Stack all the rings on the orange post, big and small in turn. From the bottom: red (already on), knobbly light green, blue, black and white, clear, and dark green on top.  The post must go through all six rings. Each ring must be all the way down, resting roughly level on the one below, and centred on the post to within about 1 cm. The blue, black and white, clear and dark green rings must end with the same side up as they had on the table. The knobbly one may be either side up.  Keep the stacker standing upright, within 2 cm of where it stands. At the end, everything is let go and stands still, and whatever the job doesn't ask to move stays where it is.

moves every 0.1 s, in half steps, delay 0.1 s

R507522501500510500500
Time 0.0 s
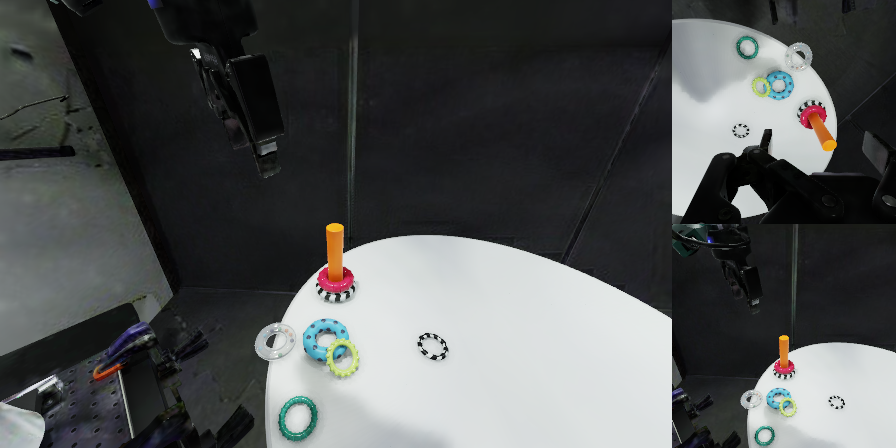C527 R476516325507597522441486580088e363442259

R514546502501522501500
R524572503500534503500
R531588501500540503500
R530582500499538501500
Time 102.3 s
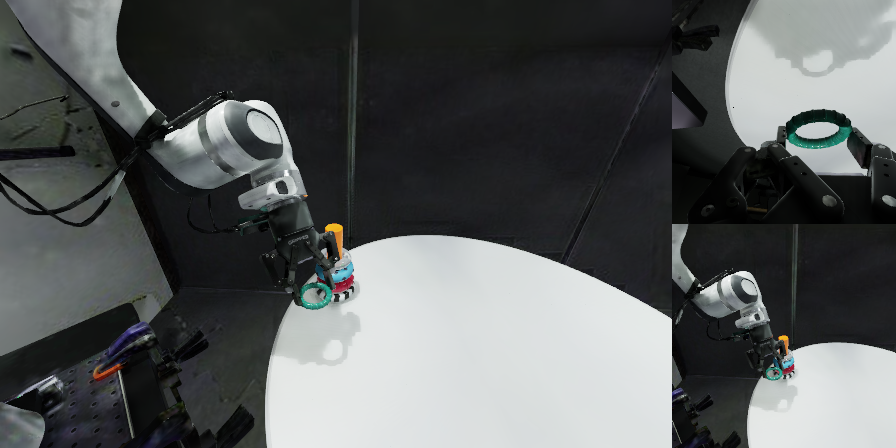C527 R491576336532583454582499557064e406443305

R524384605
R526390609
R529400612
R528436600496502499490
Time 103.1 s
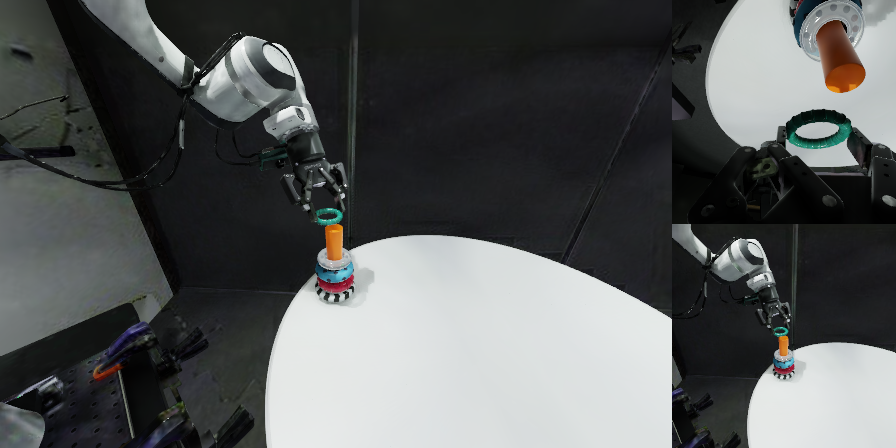C527 R496555368534583456582498558064e406446314

R517500529494504500490
R513496522494504500490
R511496515494504500490
R509496514494504500490
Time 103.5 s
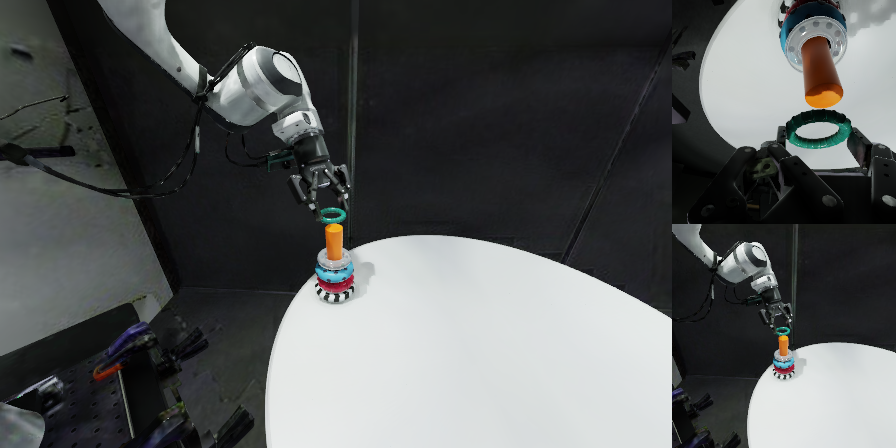C527 R498557374533583455582498558064e409449319

R509498511494504500490
R509498511494504500490
R506496508
R506494503
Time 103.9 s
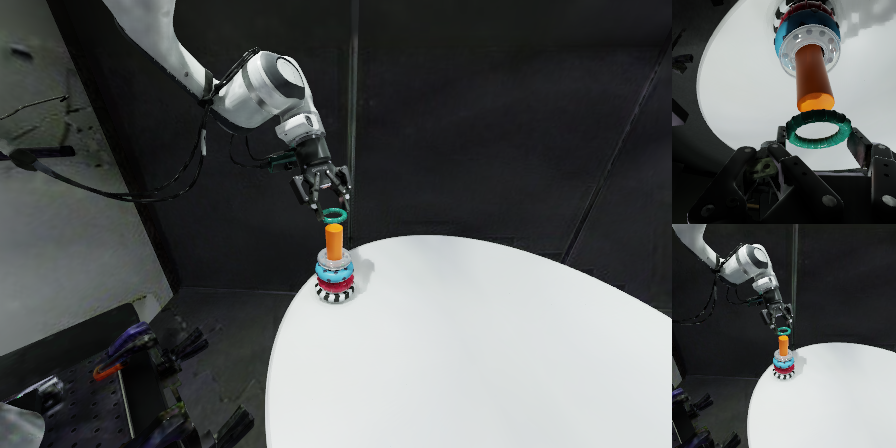C527 R498558376533583455582499558064e410451321

R504490498
R504488496
R503486494
R503486494
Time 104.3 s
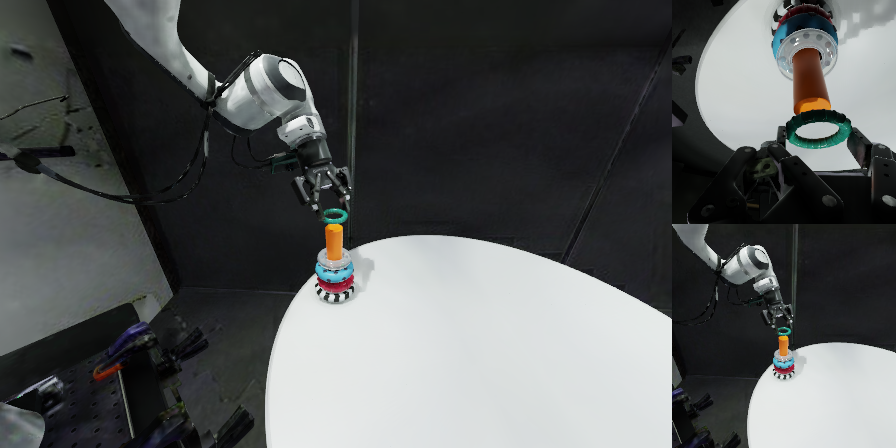C527 R499559377533583454582499558064e410452322

R503488494
R503494497
hold
hold
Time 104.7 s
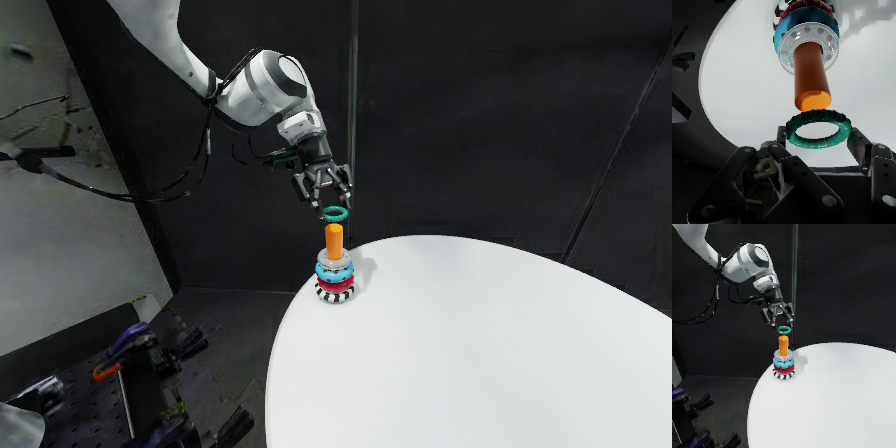C527 R499557376533582452583500556064e410452322

hold
hold
hold
hold
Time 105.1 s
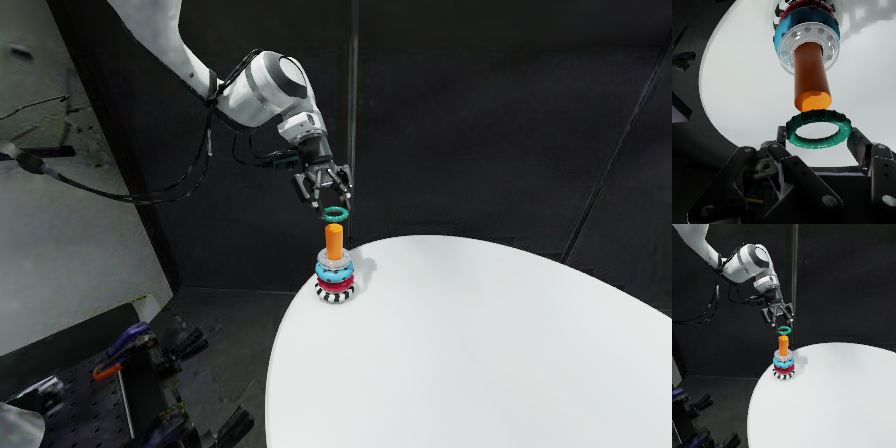C527 R499558376533582452583500556064e411452322

hold
R499514499
R497532497
R497542497
R497550497
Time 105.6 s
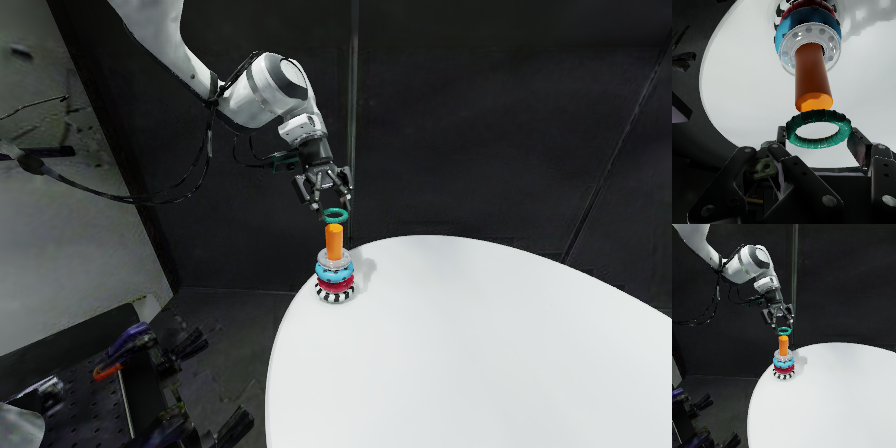C527 R499559376532581451583501556064e411453323

R499550501
R500548503505500497490
R500546503507500495490
R500546503507500495490
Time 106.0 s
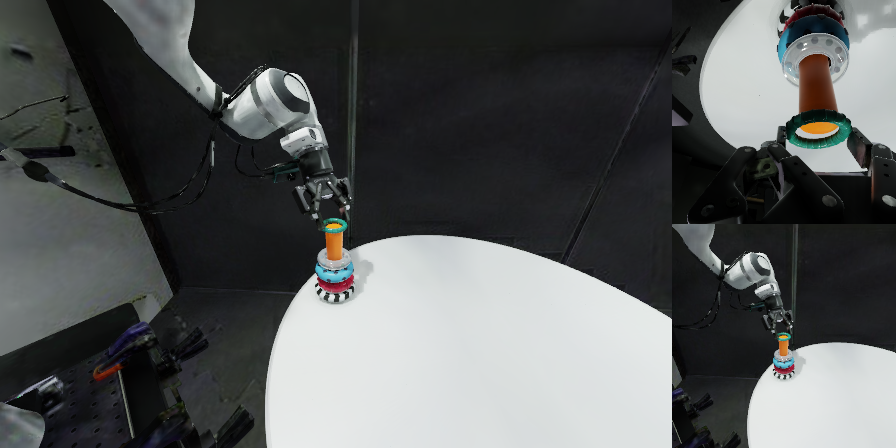C527 R499565376531581450583503556064e413455325

R501554501507500495490
R500560500504500496490
R501560499504500496490
R503554500505498494490
